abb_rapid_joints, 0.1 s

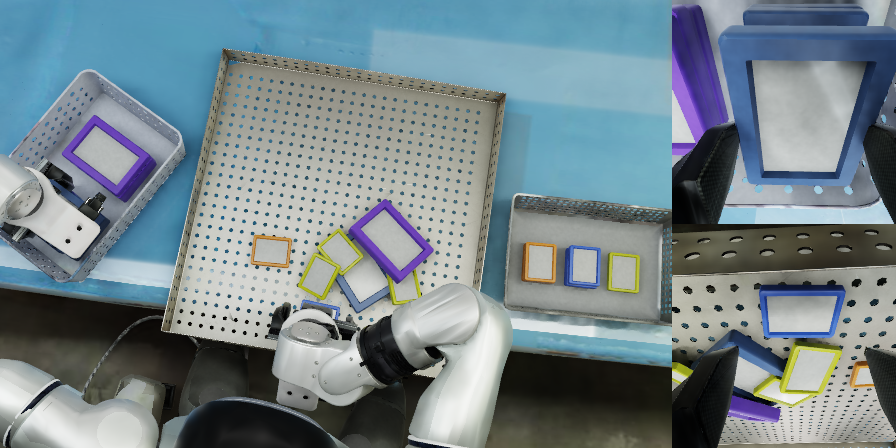R joints -96 -21 112 -38 -26 43 67, 185 1 47, 30 1 -95, -3 100 0, 72. L joints -68 93 -91 23 4 -30 -52, 229 371 71, 5 14 -99, -93 38 0, 65. Camera 135 -35 966, 19 5 -98, 25 -97 0
T_ROB_R: MoveAbsJ [-96.1,-20.6,112.2,-37.8,-25.6,42.8,67.2], vmax, fine, tool0;
T_ROB_R: g_MoveTo 71.7;
T_ROB_L: MoveAbsJ [-67.7,92.5,-90.9,23.3,4.4,-30.1,-51.9], vmax, fine, tool0;
T_ROB_L: g_MoveTo 65.3;

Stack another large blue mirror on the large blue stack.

T_ROB_R: MoveAbsJ [-93.4,-21.3,111.5,-31.6,-23.1,35.2,64.1], vmax, fine, tool0;
T_ROB_R: g_MoveTo 71.9;
T_ROB_L: MoveAbsJ [-65.2,90.3,-91.9,24.5,5.6,-29.0,-48.3], vmax, fine, tool0;
T_ROB_L: g_MoveTo 50.9;
